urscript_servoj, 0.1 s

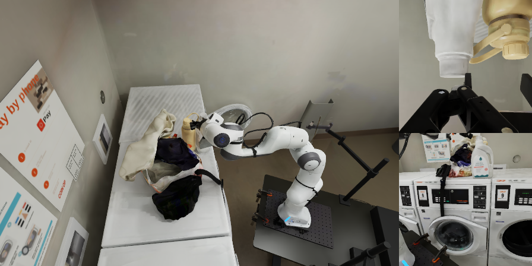R joints -38 10 60 -80 -71 104 77, 691 -30 328, 56 -70 -45, 79 62 2, 60. Camera 394 829 1170, 22 -66 -72, -95 -32 0
servoj([-0.6590, 0.1779, 1.0403, -1.3912, -1.2360, 1.8071, 1.3408])
rq_move(82)

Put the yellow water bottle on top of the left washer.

servoj([-0.5260, 0.3403, 1.0372, -1.2435, -1.3545, 1.7179, 1.2971])
rq_move(81)
